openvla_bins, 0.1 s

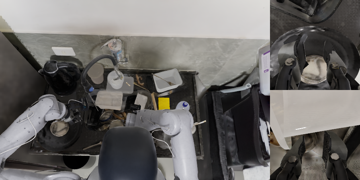R -4 234 1287, -2 24 97, 98 18 -2, 28. L -327 159 1068, 22 32 92, 38 84 -39, 24. Camera 1173, 0 -42 -91

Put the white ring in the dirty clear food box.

128 127 128 128 128 128 50 128 128 128 128 128 128 53
